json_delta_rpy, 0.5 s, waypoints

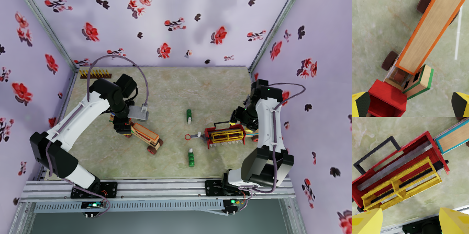R 235 -351 182, 3 7 -100, -42 -91 -7, 55. L 255 135 191, 3 -12 -99, -100 3 -4, 81. Camera -121 -44 912, 48 -3 -88, -2 -100 2

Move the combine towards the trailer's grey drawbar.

{"right": {"position": {"x": -2.4, "y": 3.6, "z": 15.2}, "rotation": {"roll": 1.3, "pitch": -4.4, "yaw": 27.3}, "grip": 0.58}, "left": {"position": {"x": -14.2, "y": -44.6, "z": -30.8}, "rotation": {"roll": -2.0, "pitch": 1.8, "yaw": -26.8}}}
